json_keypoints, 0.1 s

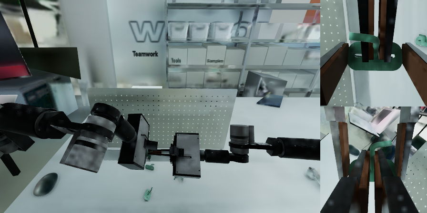R 541 16 226, 15 99 -5, 82 -10 57, 3. L 546 30 221, 52 -24 -82, -83 10 -55, 44. Base. Camera 121 -2 606, 90 -2 -43, -2 -100 1
{"right": {"points": [522.4, -102.4, 232.6, 531.6, 17.1, 220.0, 550.2, 14.9, 232.8]}, "left": {"points": [484.0, 58.9, 319.8, 519.7, 33.1, 203.7, 572.6, 26.9, 238.9]}, "base": [0.0, 0.0, 0.000]}

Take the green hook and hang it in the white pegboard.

{"right": {"points": [522.1, -102.4, 232.5, 532.5, 17.0, 220.6, 548.8, 15.0, 231.9]}, "left": {"points": [484.0, 58.9, 319.8, 520.1, 33.0, 204.0, 572.4, 26.9, 238.8]}}
